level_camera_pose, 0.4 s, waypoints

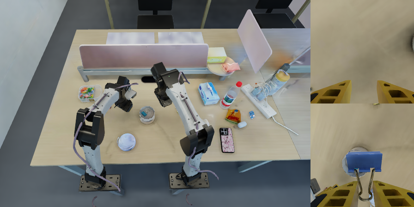R 51 722 459, 0 97 23, 48 21 -85, 14. L -169 897 522, 7 98 18, 85 4 -53, 27. Camera 979, 1 85 52, 100 -1 0
R513680365500597523548521415014 L458724381507598518585504447027

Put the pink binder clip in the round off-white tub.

R491691374483598514567522429000 L432730385506599516593501462034
